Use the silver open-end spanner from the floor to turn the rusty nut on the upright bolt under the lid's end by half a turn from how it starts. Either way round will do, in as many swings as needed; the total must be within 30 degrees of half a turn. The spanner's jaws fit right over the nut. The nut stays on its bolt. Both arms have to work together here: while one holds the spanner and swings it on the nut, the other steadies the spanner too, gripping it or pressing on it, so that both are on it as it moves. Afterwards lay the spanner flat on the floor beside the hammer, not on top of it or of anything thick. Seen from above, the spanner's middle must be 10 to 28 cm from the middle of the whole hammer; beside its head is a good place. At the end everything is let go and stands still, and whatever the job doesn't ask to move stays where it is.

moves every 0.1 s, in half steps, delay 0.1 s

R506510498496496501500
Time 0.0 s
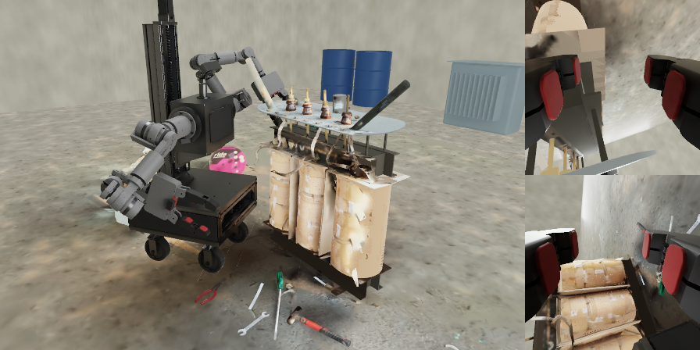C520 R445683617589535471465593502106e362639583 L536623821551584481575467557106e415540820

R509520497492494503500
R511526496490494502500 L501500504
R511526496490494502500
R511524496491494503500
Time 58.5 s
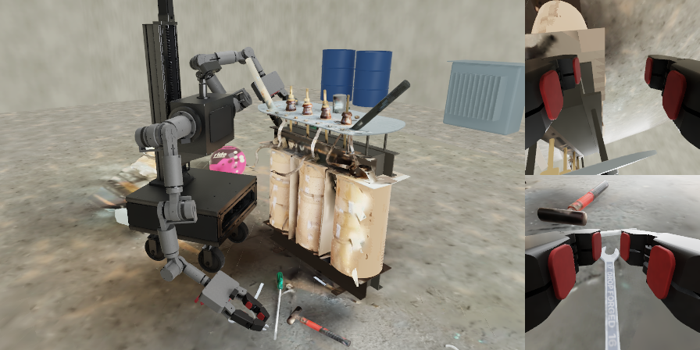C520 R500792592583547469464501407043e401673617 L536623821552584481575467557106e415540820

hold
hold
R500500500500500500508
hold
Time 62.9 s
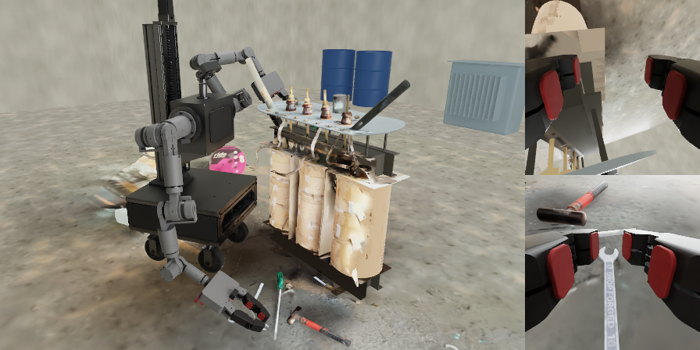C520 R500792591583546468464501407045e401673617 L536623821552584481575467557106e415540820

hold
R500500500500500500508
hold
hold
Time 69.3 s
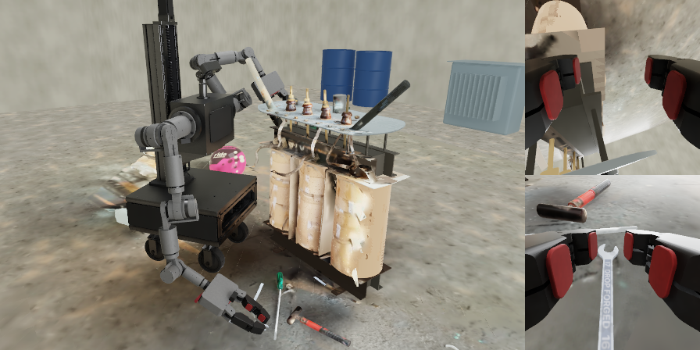C520 R500794591584546471467500405051e402675623 L536623821552584481575467557106e415540820

R506498506
R507498508
R507498508
R506498506
R506498506
R507498508
R506498506
R506498506
R507498508
R506498506
R508498505500498500495
R509498507500498500495
R507500508500498500495
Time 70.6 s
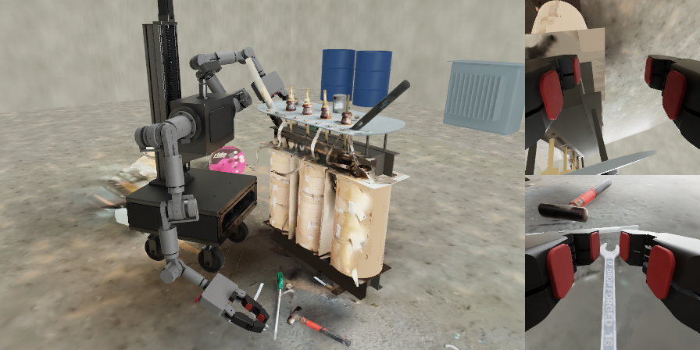C520 R500794592584546471467501405040e401675623 L536623821552584481575467557106e415540820

R508500505500498500495
R507500508500498500495
R506496506500498500495
R506500521501496502495
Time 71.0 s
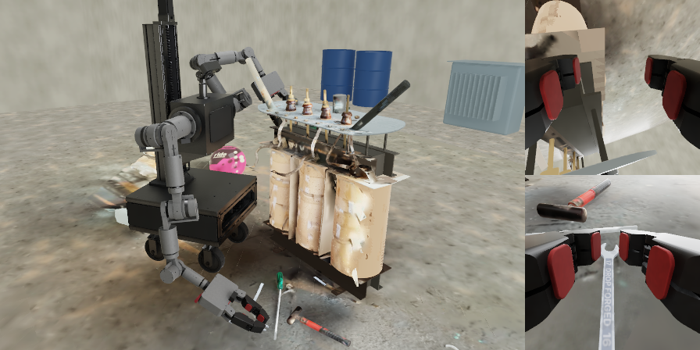C520 R500794591584546471467500405033e401675624 L536623821552584481575467557106e415540820

R506496511500498500495
R506496506502500499495e502502506
R506496506502498499495
R508496505499498498495e503502509
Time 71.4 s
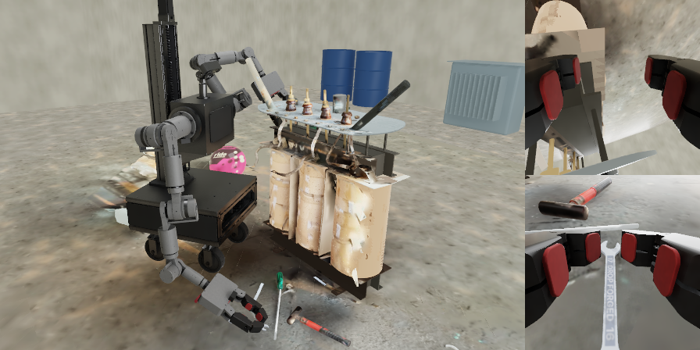C520 R499794592584547472468500405017e401675622 L536623821552584481575467557106e415540820

R508496505499498498496e504504511
R508496510502500499495
R508496505500500500496
R507496502e503502508
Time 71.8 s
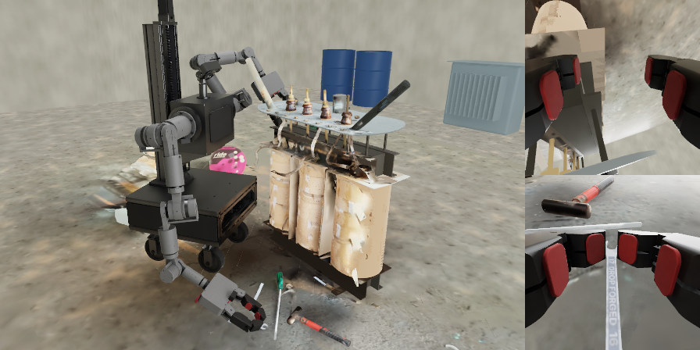C520 R499795594584547472468500405003e401675622 L536623821552584481575467557106e415540820

R504498501
R503498501502500499509
R501500502
Re499502509
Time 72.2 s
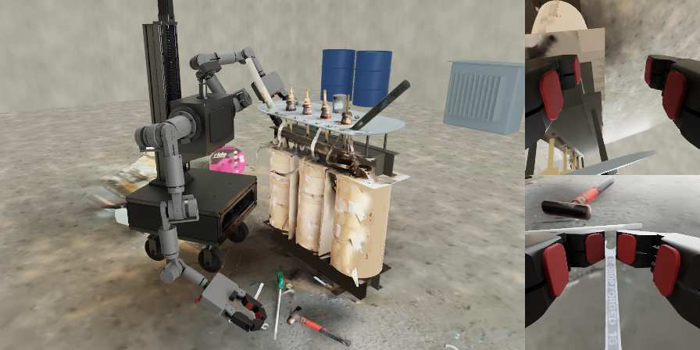C520 R500795593584547472468501405003e402675622 L536623821552584481575467557106e415540820

hold
hold
hold
hold
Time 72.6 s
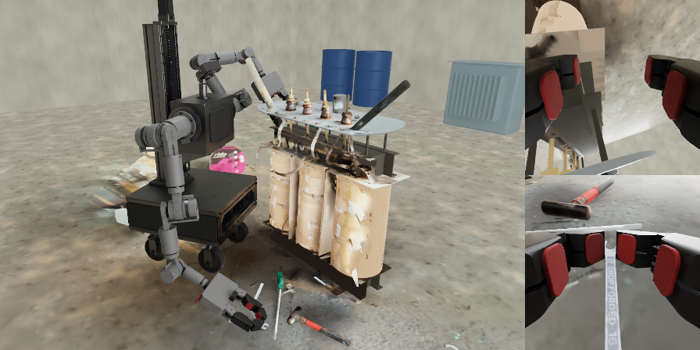C520 R500794593584547472468501405003e402675621 L536623821552584481575467557106e415540820

R500494500
R500488500
R501484496
R504484492
R508486493
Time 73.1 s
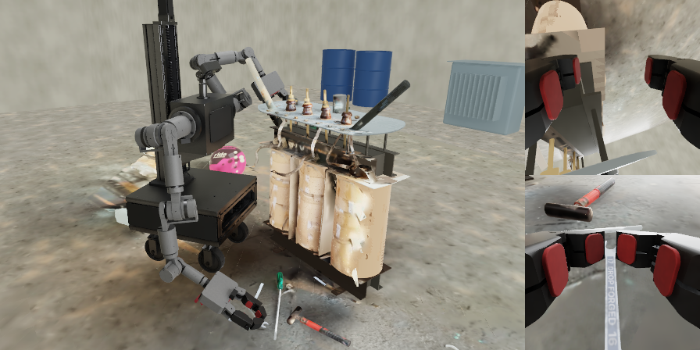C520 R500793594584547473469501405003e402673616 L536623821552584481575467557106e415540820

R512486493
R517488489500502500500
R520492486
R524496485500504500500
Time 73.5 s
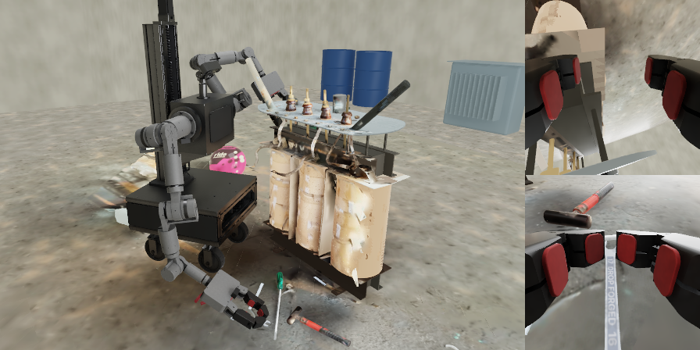C520 R503790592584547472468501405003e403671612 L536623821552584481575467557106e415540820

R527498486
R524498489500504500500
R523498487
R523500487500502500500
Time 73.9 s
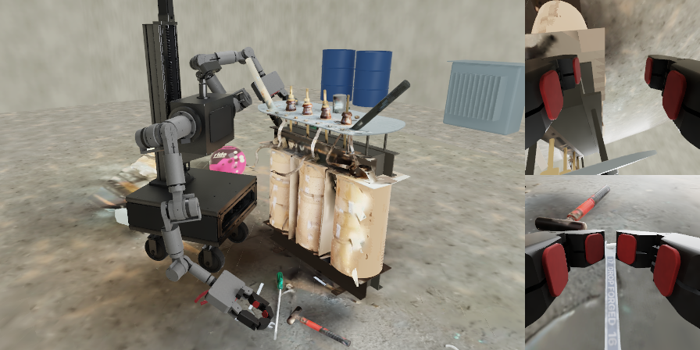C520 R507790589583547470466501406003e406671613 L536623821552584481575467557106e415540820

R523500487500502500500
R517500494
R515500495500502500500
R516500492
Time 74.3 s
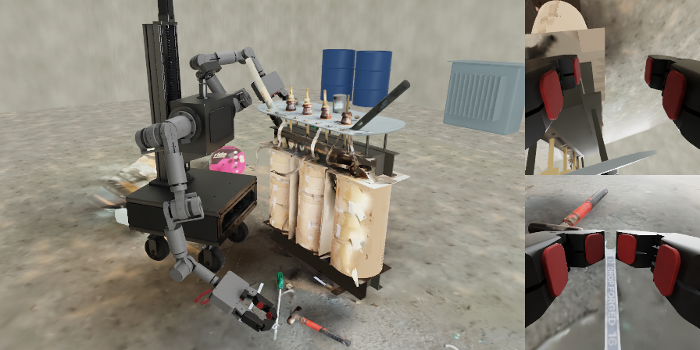C520 R511790587582547469464501407003e408671614 L536623821552584481575467557106e415540820

R516500492500502500500
R514500493
R513500495500502500500
R511500494
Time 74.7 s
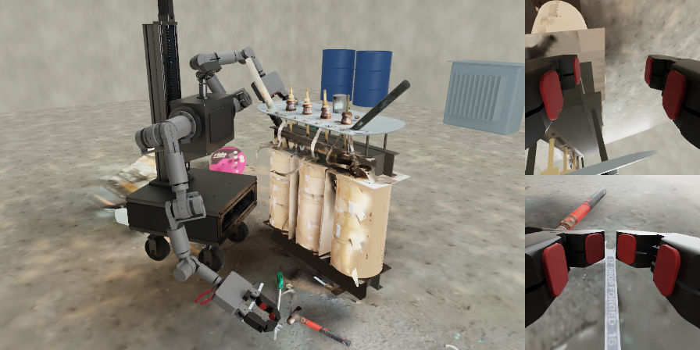C520 R514790586582547468463501407003e410671615 L536623821552584481575467557106e415540820

R509500495
R509500495500502500500
R509500497
R508502497
